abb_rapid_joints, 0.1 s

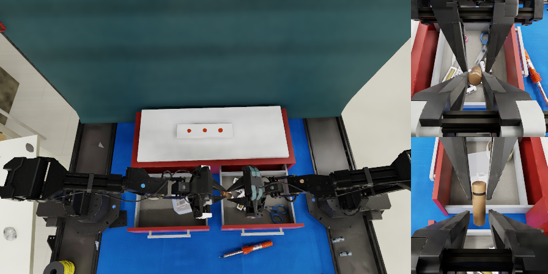R joints 1 -16 40 -2 10 2, -2 -48 209, 1 82 -57, 100 0 1, 22. L joints 0 -4 26 0 10 0, -2 -25 229, 1 -85 -53, -100 -1 -1, 14. Camera -158 30 1012, 41 0 -91, -2 -100 0
T_ROB_R: MoveAbsJ [0.6,-15.6,39.9,-1.8,10.4,2.2], vmax, fine, tool0;
T_ROB_R: g_MoveTo 21.8;
T_ROB_L: MoveAbsJ [-0.3,-3.9,26.0,0.0,9.7,0.1], vmax, fine, tool0;
T_ROB_L: g_MoveTo 13.9;

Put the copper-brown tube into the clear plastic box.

T_ROB_R: MoveAbsJ [0.3,-15.9,40.7,-0.1,10.5,-0.4], vmax, fine, tool0;
T_ROB_R: g_MoveTo 21.0;
T_ROB_L: MoveAbsJ [-0.2,-4.6,26.4,-0.2,9.8,0.3], vmax, fine, tool0;
T_ROB_L: g_MoveTo 6.8;
